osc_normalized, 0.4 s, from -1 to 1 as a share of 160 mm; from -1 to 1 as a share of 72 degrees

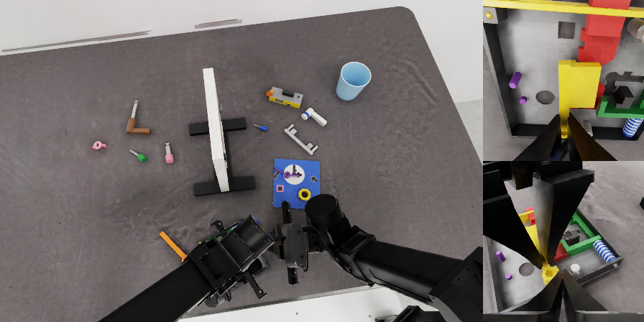R 214 -47 26, 8 87 -49, 100 -10 -1, 0. L 196 -19 31, 10 -23 -97, 91 41 0, 7. Camera 149 -6 747, 35 -4 -94, -14 -99 -1

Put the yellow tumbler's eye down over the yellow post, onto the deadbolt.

[0.000, 0.000, 0.000, -0.004, -0.003, -0.005, 1.00, -0.003, 0.003, -0.014, -0.002, -0.001, 0.001, 1.00]
